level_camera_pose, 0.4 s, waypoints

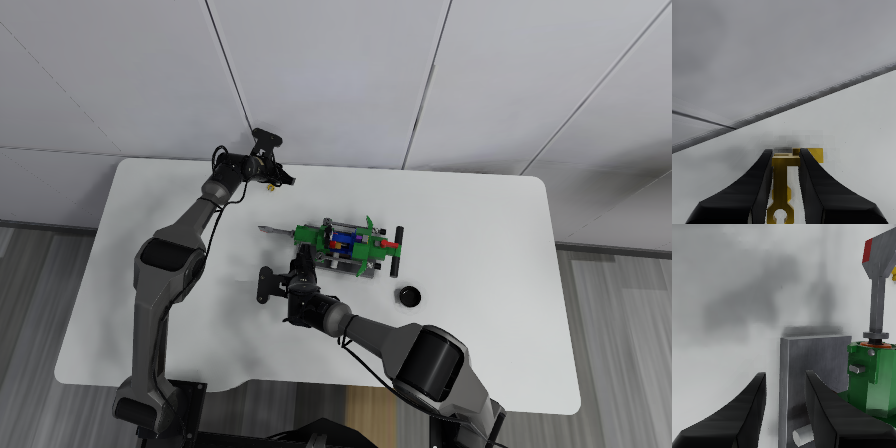R -88 885 245, -12 85 51, 13 -50 86, 29. L -169 908 529, 21 86 46, 91 0 -42, 21. Camera 958, -1 92 38, 100 1 0
R478721311488585551513450586029 L458727382521586546591500458021

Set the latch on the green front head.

R478721311488585551513450586030 L453717372523583551582512444000
